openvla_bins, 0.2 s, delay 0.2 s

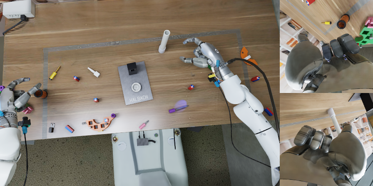R 198 -186 793, -73 -13 67, -25 96 -9, 57, tips -60 -128 238, -61 -197 236, -27 -142 136, -6 -143 132, 16 -145 128. L -438 -37 735, 51 -51 69, -86 -29 41, 60, tips -54 135 229, -55 207 229, -21 153 128, -1 156 123, 20 157 118. Camera 888, 0 -16 -99

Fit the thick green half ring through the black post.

129 133 128 135 143 112 140 128 128 128 128 128 128 128 128 128 128 128 128 128 128 128 108 138 133 115 116 114 142 129 130 128 129 125 128 128 128 128 128 128 128 128 128 128
